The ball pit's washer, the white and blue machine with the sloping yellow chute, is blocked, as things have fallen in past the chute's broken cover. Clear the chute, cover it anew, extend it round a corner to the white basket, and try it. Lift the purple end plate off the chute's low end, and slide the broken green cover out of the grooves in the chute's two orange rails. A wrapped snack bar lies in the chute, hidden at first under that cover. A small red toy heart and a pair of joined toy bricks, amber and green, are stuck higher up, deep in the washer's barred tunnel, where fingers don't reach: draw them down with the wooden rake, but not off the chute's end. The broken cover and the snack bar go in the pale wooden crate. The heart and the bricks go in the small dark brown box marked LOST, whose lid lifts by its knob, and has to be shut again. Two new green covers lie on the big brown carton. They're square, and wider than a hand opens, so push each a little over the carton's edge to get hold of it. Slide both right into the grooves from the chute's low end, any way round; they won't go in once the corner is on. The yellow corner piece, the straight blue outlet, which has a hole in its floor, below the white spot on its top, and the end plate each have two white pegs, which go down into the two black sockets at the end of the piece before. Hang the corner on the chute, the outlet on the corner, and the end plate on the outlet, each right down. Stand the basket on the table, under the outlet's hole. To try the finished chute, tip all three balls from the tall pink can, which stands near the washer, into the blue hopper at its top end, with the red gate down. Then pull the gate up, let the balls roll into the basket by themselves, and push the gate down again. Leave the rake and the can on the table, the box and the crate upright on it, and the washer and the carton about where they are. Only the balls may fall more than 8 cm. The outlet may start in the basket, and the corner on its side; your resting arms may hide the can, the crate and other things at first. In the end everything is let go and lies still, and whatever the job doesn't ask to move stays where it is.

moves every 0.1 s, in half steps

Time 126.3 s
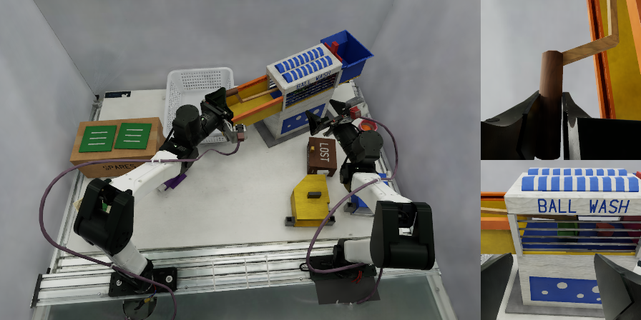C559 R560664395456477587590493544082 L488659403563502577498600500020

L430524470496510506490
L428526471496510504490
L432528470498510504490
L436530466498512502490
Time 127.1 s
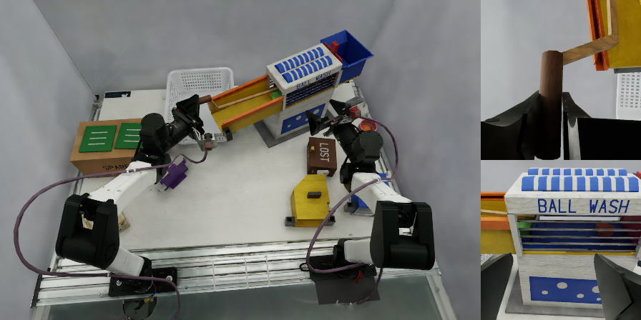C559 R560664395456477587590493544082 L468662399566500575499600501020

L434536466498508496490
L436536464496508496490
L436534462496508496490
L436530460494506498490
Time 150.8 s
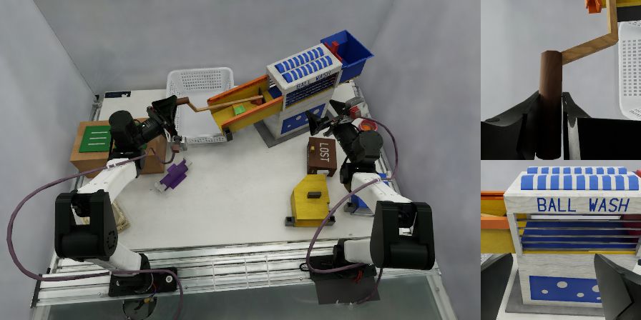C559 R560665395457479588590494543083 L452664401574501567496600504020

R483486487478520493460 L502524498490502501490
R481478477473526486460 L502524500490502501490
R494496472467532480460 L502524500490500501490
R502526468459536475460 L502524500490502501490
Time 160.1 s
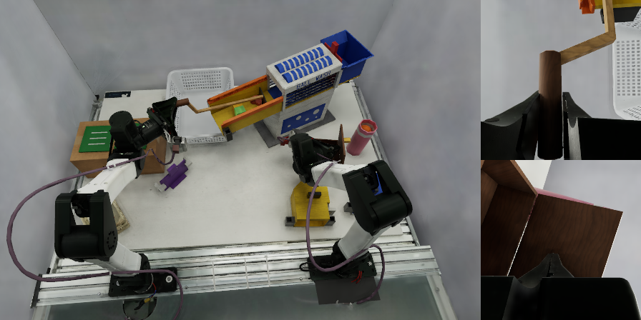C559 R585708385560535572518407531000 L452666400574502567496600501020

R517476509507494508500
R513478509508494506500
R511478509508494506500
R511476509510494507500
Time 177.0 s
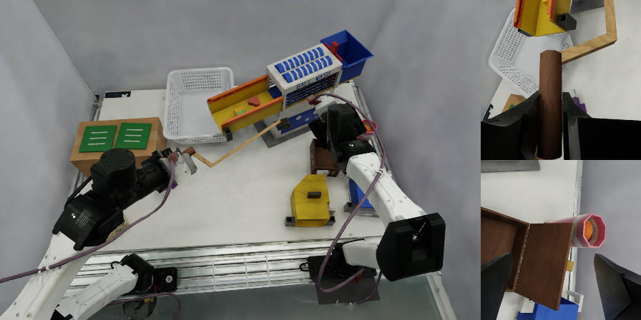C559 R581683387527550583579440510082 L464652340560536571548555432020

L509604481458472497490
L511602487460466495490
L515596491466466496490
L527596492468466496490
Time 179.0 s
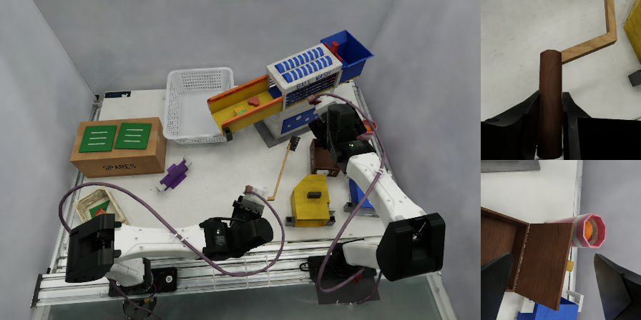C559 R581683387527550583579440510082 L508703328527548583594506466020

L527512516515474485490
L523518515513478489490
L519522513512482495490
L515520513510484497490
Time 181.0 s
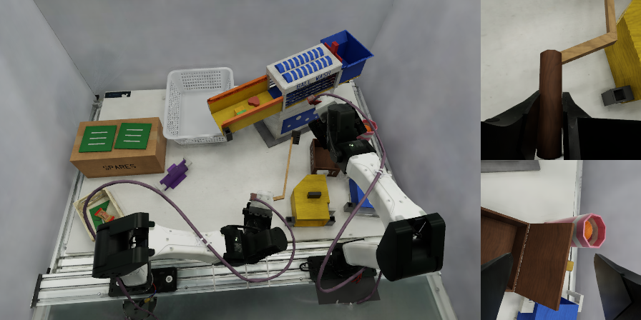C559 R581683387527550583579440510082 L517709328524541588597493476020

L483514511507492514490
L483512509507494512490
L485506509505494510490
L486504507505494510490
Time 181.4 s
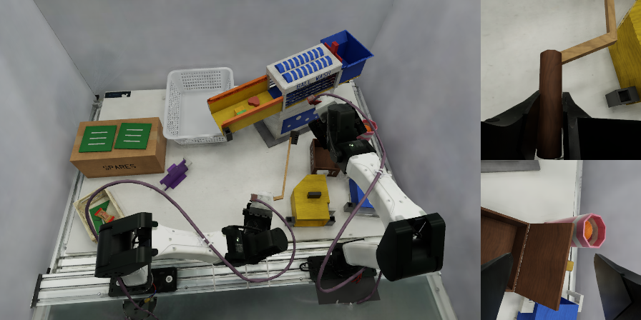C559 R581683387527550583579440510082 L516710329523541588597495477020

L488504507505496508490
L488504507505496510490
L488504507505496510490
L488504507505496510490
L488504507505496508490
L488504507505496510490
L488506507505496508490
L490506505503496508490
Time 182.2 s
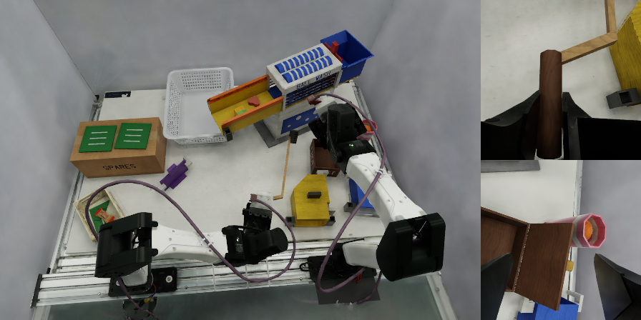C559 R581683387527550583579440510082 L516710329522540589597496478020

L490506505503496508490
L490506505503496508490
L490506505503498508490
L490508505503498508490
L490508505503498508490
L490508503503498508490
L490508503503498508490
L490508503503498508490
L490508505503498508490
L490508505503498508490
L492508503503498508490
L492508503501498508490
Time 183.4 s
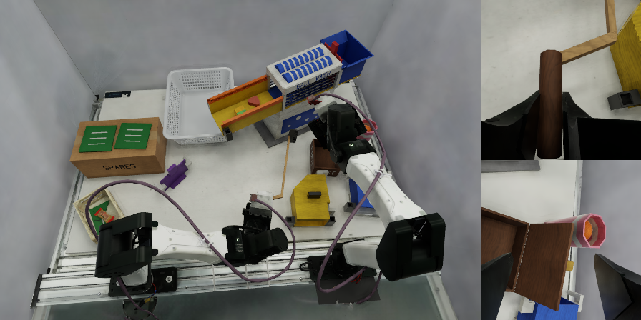C559 R581683387527550583579440510082 L516710329521540589598496478020

L492508503501498508490
L492506503502498506490
L492506501502498506490
L492506501502498506490
L492506503502498506490
L492506503502498506490
L492506503502498506490
L492506501502498506490
L492506501502498506490
L494506502502498506490
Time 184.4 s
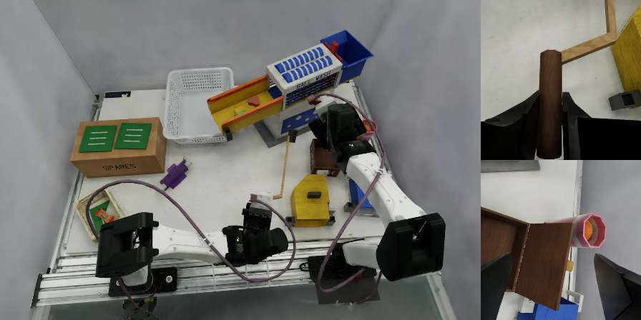C559 R581683387527550583579440510082 L515710329521539589598497479020

L494506502502498506490
L494506502502498506490
L494504502502500506490
L494504502
L494504502
L494504502
L494504502
L494504502
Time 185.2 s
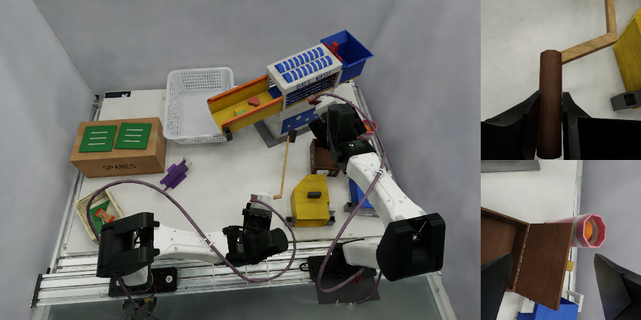C559 R581683387527550583579440510082 L515710330520539590598498479020

L496524502
L496546500
L496566500
L494574500
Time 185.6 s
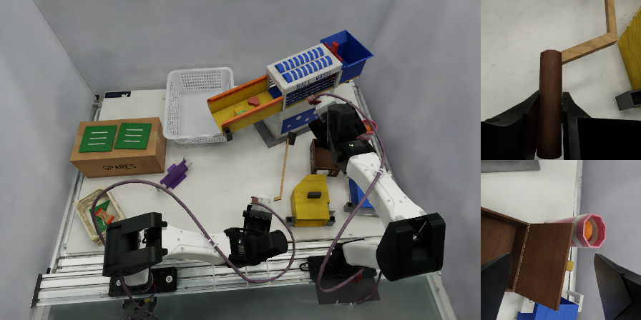C559 R581683387527550583579440510082 L515716330520540590598500479020

L496554500
L502534500
L502526500
L500528500
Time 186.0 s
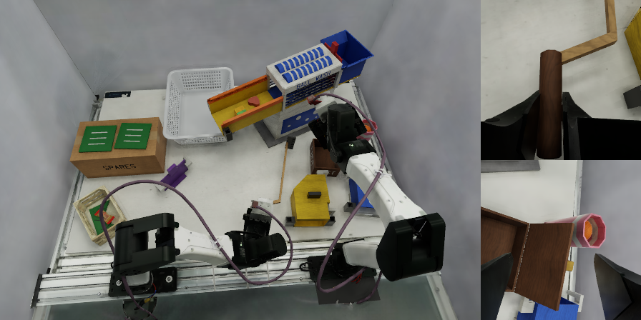C559 R581683387527550583579440510082 L515721330520539590598500479020

L496534500
L494528500
L494524500
L494522500
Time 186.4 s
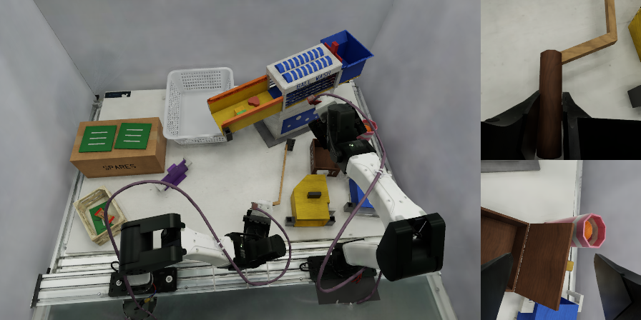C559 R581683387527550583579440510082 L515724330520539590598499479020

L494524498
L494528498
L492528499
L492522499
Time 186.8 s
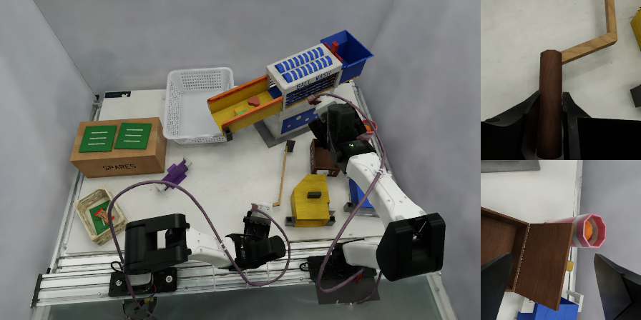C559 R581683387527550583579440510083 L516727330520539590598499479020

L492516499
L494510498
L492510499
L492510499
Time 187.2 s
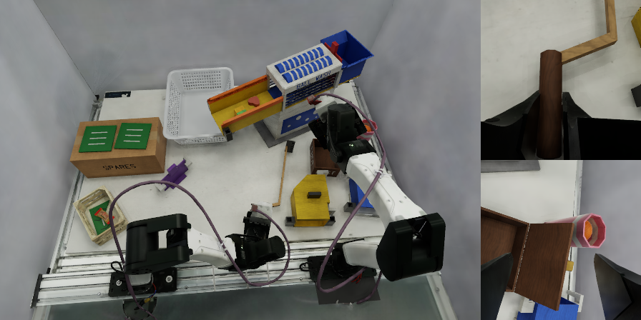C559 R581683387527550583579440510083 L516727330520539590598499479020

L492510499
L492510497
L492512497
L490510499
L490510499
L490510499
L492510497
L490510499
L490510499
L490510499
L492510497
L492510497
L492510499
L492510499
L492508499
L494508498
L494508500
L494508500
L494508500
L494508500
L494508500
L494508500500498502540
L494508498500498502540
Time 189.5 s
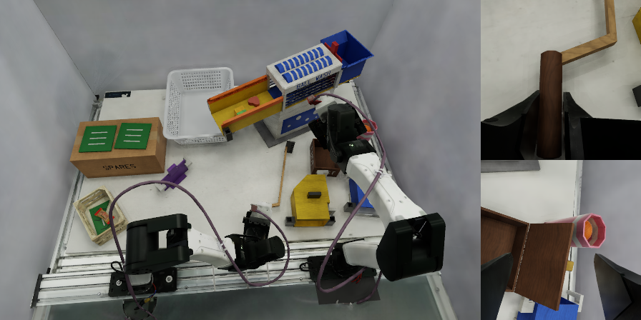C559 R581683387527550583579440510083 L515727330520539590598499479038

L491490489498500502537
L489472479
R480488507494494502500 L486454469
R459478511488486501500 L486430463
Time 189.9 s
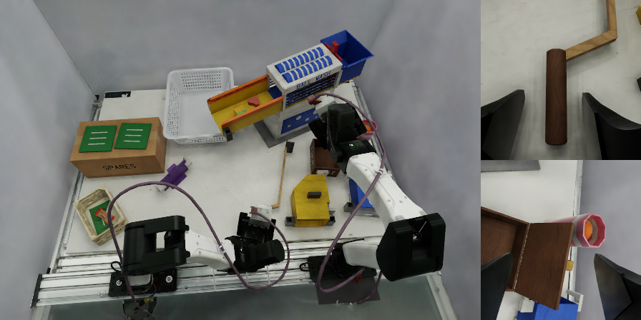C559 R581683387527550583579440511083 L514727328519540590598502478058

R433464516480478503475 L490412473
R413466515474472506475 L493404484498494496500
R411484506468470506481 L490416493498494498500
R414500493465472510500 L475420508496492502500
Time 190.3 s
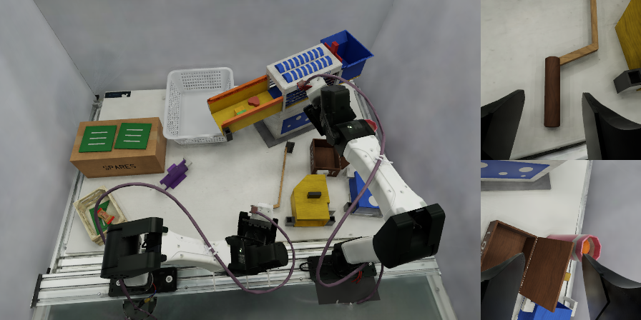C559 R571672392517555582578442522058 L514714324520539590598500478058

R417512483463474512500 L460422524492490503500
R413512478463474514500 L452414535490490503500
R429514479469480512500 L462428534490490499500
R427514477471482516500 L454440537488492501524
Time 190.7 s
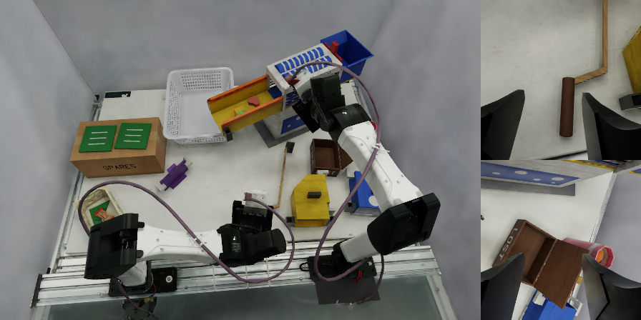C559 R561670391506564577577449537058 L509703329515539591599500484061

R425516475471484520500 L447454539484494503524
R411512476470482524500 L439454546482492505518
R425512481475486522500 L454456537484496501500
R421512483476486525500 L454456533484498499500
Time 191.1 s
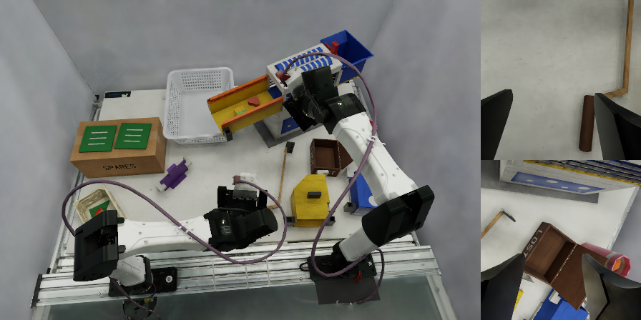C559 R552669390495570571578459547058 L501697336508543590600501491082

R415512485476488527500 L448462533482498501500
R400504490476488531500 L435462542480496501500
R413506488480488527500 L448464533482498499500
R414506495480490527500 L448464527484500497500
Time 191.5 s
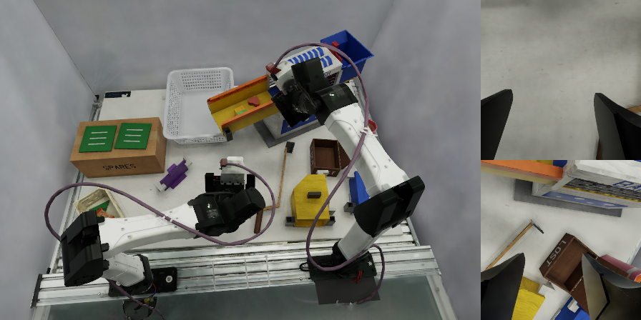C559 R541667391483573566580470553058 L493693343503547588600501496082

R414504501482492525500 L446466525484502497500
R401494512484492529500 L434464532484500495500
R413500507487492523500 L446468525486500495500
R417504507489494523500 L445468519486502493500
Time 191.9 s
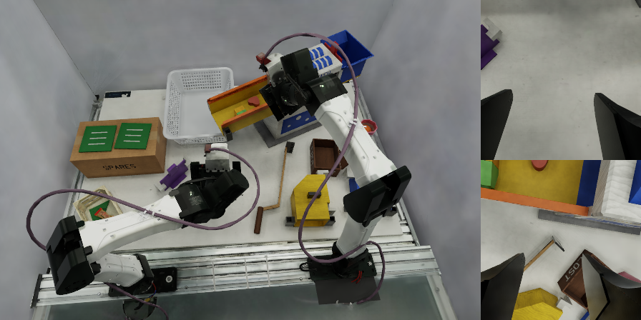C559 R530665394474572564581480556058 L483689349499551586600501501082

R419502513491496521500 L445468517486502495500
R406494524494496524500 L430466522486500493500
R419498521493494520500 L445468517488502493500
R419506519493494520500 L445464509491504491500
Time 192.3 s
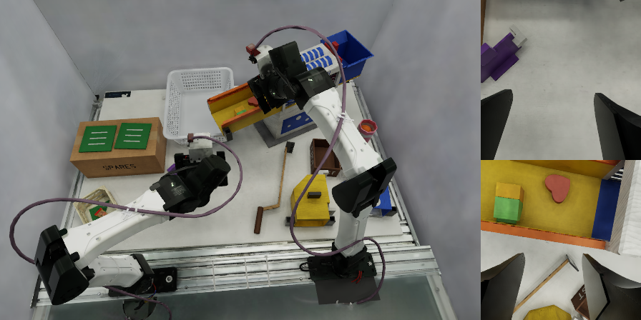C559 R520662399467569564581486556058 L472686353495554584600501506082

R419506521495496520500 L444464504491506491500
R408502526499496522500 L429460508491504491500
R419506519497496520500 L446464505493504492500
R423510519499496518500 L448464499495506492500
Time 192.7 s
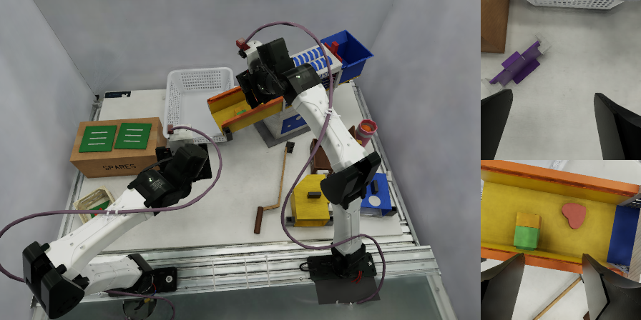C559 R511662403462566565582491557058 L462682355492555583600500510082

R429510522501496518500 L448464495495506492500
R424504527505496520500 L430460494497504492500
R432504522503496518500 L446462493497504490500
R443508514503496516500 L449460487499506490500
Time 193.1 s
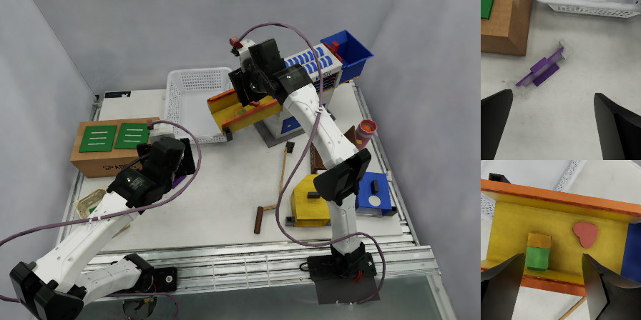C559 R504663406459563566582495557058 L450678356489556582599499514082

R453512509501496514500 L449462483499508492500
R457516507501496512500 L433460480501506492500
R462518502499496510500 L451462481503508492500
R466514498499496508500 L456460473504510492500
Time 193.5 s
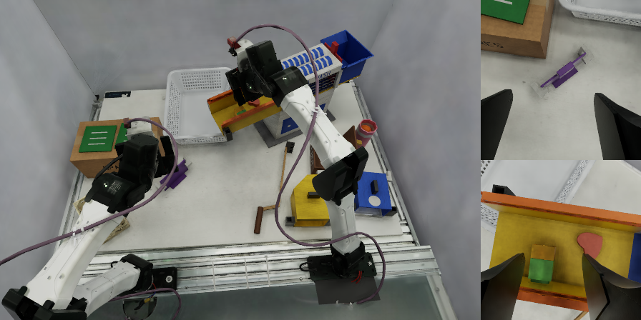C559 R502665408457561567583496556058 L438673354487555582598498517082

R470510494499496508500 L458462469504510494500
R474506494498496506500 L442460464504508494500
R478506493498496506500 L458464469504508494500
R479500491498496506500 L464462464506510496500
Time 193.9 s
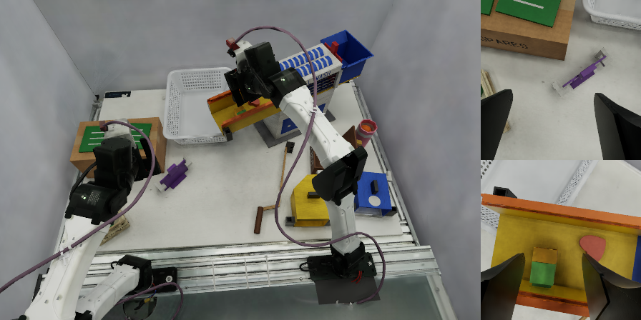C559 R501666409457561567583496556058 L428669350484553583598498521082

R479500491498496506500 L468460460508510499500
R479500491498496506500 L459458453510508501500
R479500491498496506500 L468460460510508499500
R479500491498496506500 L482462463510512499500
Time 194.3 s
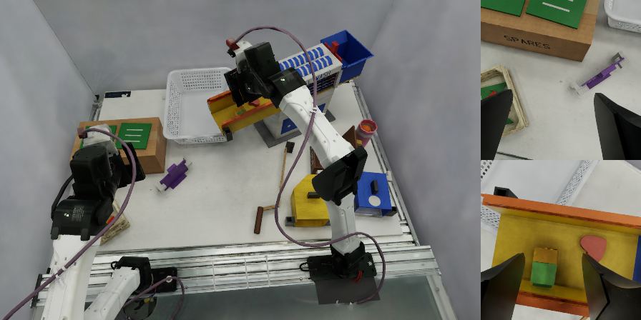C559 R500666409457561567583497556058 L419665344479550584597499525082

R480500493500496506500 L494468468508514501500
R484500495 L496472470508512501500
R492500499 L498472472508512501500
L502472476508512499500
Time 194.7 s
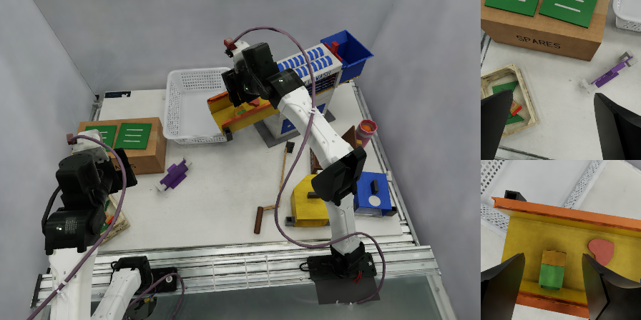C559 R498665408454560566582499557058 L415663340477548585597501525082

R500506500 L507476484508512499500
R500506498 L511476487508512499500
R500506498 L513476487508512499500
R502506498 L509476485508510499500
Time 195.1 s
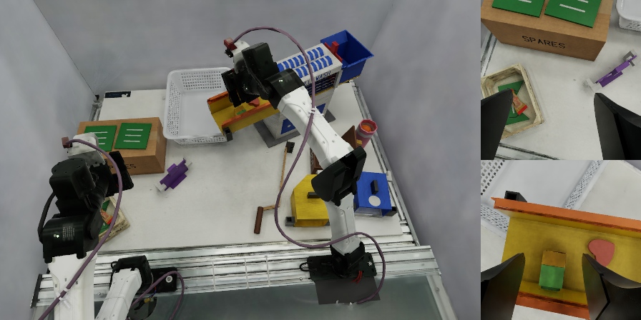C559 R498665408454560566582499557058 L413662338477546585597502525082

R502504498 L507476484508510499500
R502504498 L509478487508510497500
R502504498 L512478493508510497500
R502504498 L518480497506512496500
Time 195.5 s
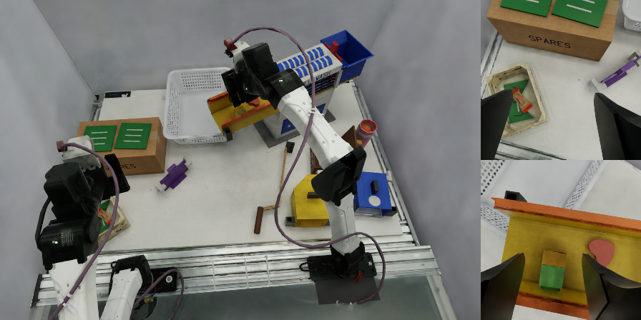C559 R498665408454560566582499557058 L411662336475545586596503527082

R502504498 L520482499506512494500
R502504498 L520482499506512494500
R502504498 L520480499506512494500
R502504498 L518480499506512494500
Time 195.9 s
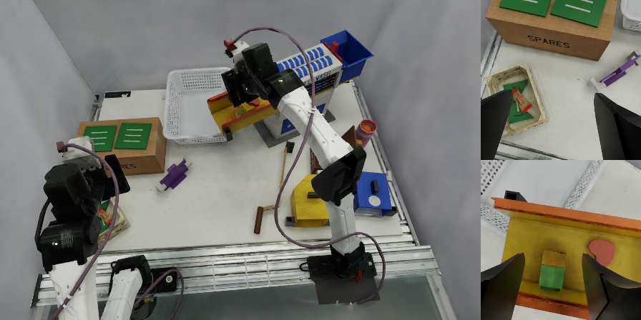C559 R498665408454560566582499557058 L412661335476545586597503526082

L518480499506510496500
L518478499508510497500
L518478499508510497500
R502494498 L518480499508510495500
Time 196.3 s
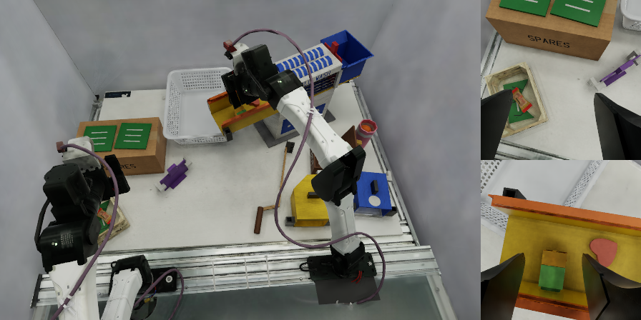C559 R498667408455561565582499558058 L412661335476545586597503526082

R502490498 L520480501506512494500
R502488498 L520480501506512494500
R502488498 L518480501506510496500
R502488498 L518480499508510497500
R502488498 L518480499508510497500
R502488498 L518480501508510497500
R502488498 L518482501506510494500
R502488498 L518482503506510494500
R502488498 L520482501506512494500
R502488498 L518480501508510497500
R502488498 L518480499508510497500
R502488498 L518480499508510497500
R502488498 L518482501506510496500
R502488498 L518482503506510494500
R502488498 L518482503506510494500
R502488498 L520480501508512495500
R502490498 L518480501508510497500
R502490498 L518480501508510497500
R502492498 L518480501506510496500
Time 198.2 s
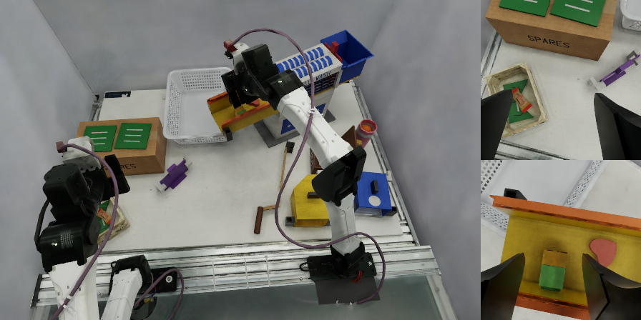C559 R498667408454560565582499558058 L412661335476545586597503526082

R502496500 L518480501506510496500
L518480501506510494500
L520480501508510495500
L520480501508512495500
L518480501508510497500
L518480501508510497500
L518482501506510496500
L518482501506510494500
L518482501506512494500
L520480501508512495500
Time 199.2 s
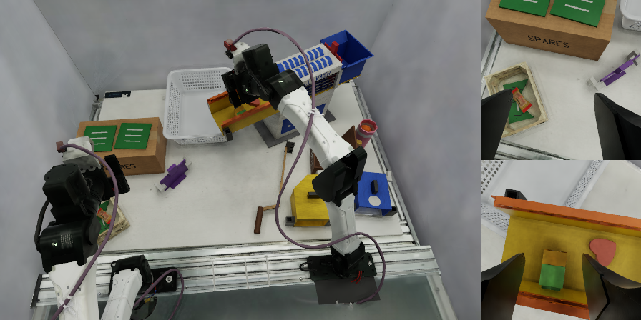C559 R498666408454560566582499558058 L412661335476545586597503525082

L518480501508510497500
L518480501508510497500
L518482501506510496500
L518482501506510496500
L520482501506510494500
L520480501508510495500
L518480501508510495500
L518480501508510495500
L520482501508510495500
L518480501508510497500
L518482501506510496500
L518482503506510494500
L520482503506510494500
L520480501508510495500
L518480501508510497500
R498508504500508498492 L518480501508510495500
R495514510502516498492 L520480501508510495500
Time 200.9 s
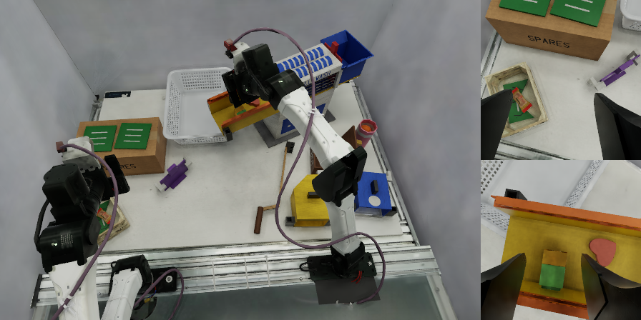C559 R498666408454560566582499557054 L412661335476545586597503525082

R497524516504526498493 L520482501506510494500
R495532522504532498500 L518480501508510497500
R499548522500532494500 L520482501506510494500
R503546522498532494500 L520480501508510495500
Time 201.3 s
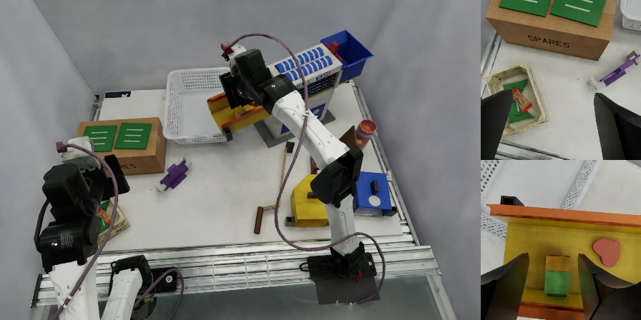C559 R496668408461559571587498549050 L412661335476545586597503525082

R507556520493524490500 L520482501506510494500
R507572518487518487500 L518480501508510495500
R505584516481512485500 L520480501508510495500
R507586510479510483500 L520480501508510495500
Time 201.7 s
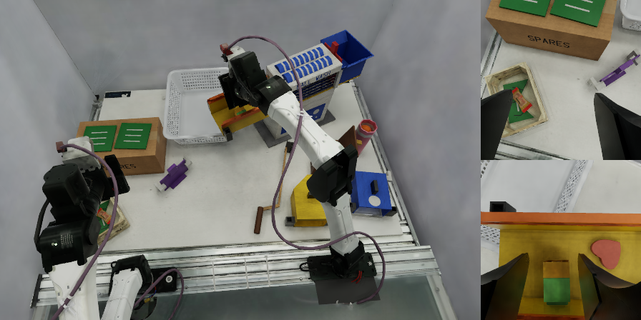C559 R496672410467561572590497544050 L412661335476545586597503525082

R508570506481508485500 L518480501508510497500
R510562503483508485500 L520482501506510494500
R512556503485508487500 L520482501506510494500
R512558503485508485500 L520482501506510494500
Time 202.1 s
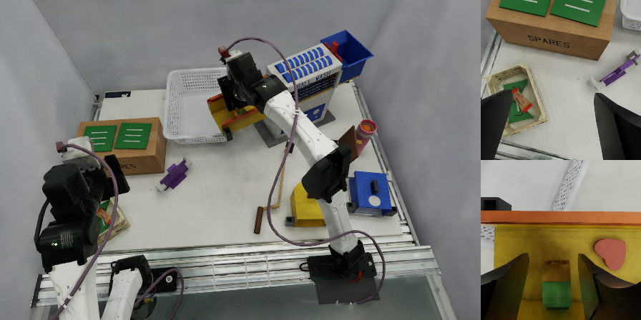C559 R496675411469565570590496543050 L412661335476545586597503525082

R512562501483506485500 L518480501508510495500
R510562503485506485500 L518480501508510495500
R512562501483506485500 L518482501506510496500
R510560501485506487500 L516484501506508496500
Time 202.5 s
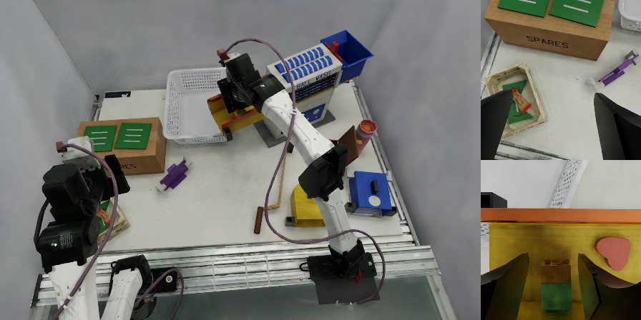C559 R496678411471568568590495543050 L412661335477545586597503525082

R510556503485506487500 L514484501506508496500
R510554499487506487500 L514486501506508496500
R510550501489506489500 L514486501506508496500
R510548499489506489500 L514486503504508496500
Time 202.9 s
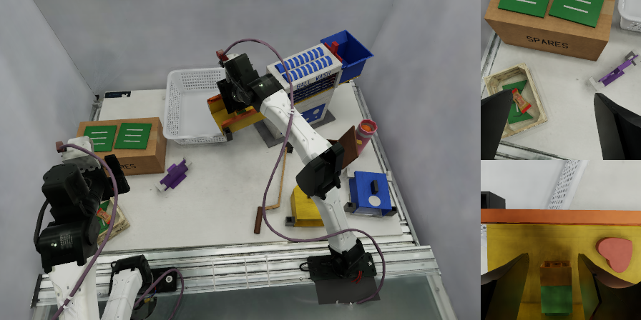C559 R496680411472569567590495543050 L412661335477545586597502525082

R512546501489506489500 L514486503504508496500
R510546499489506489500 L514488503504508496500
R510544501491506491500 L514486501506508496500
R508544501491506491500 L514486501506508496500
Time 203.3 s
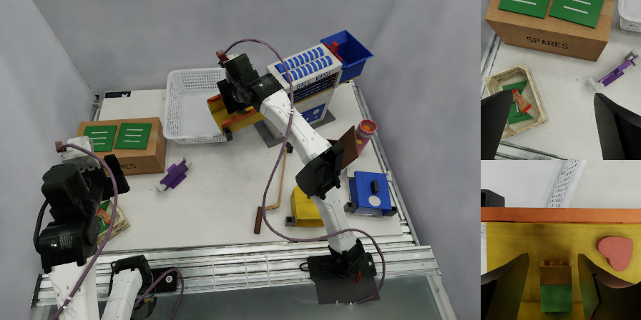C559 R496680411472570566590495543050 L412660335477544587597502525082

R510542501491506491500 L514488501506508496500
R508544501491506491500 L514488501504508496500
R508544501491506491500 L514488501504508496500
R508544501491506491500 L514490503504508496500
R508544501491504491500 L514488501504508496500
R510544501491504491500 L514488501506508496500
R508542501491504491500 L514488501504508496500
R508542501493504492500 L514488501506508496500
R506542498493504492500 L514488503504508496500
R506540500493504492500 L514488501504508496500
R506532502495504492500 L514488503504508496500
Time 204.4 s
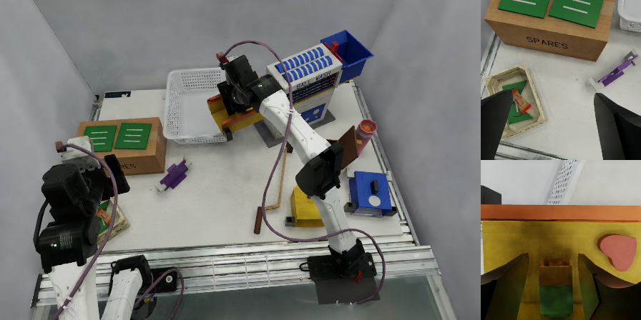C559 R497682410473571565590495543050 L412660335477544587597502525082

R506528504494504494500 L514488501506508496500
R506528504494504494500 L514486501506508496500
R506526502494504494500 L514488501506508496500
R506526500494504494500 L514490503504508496500
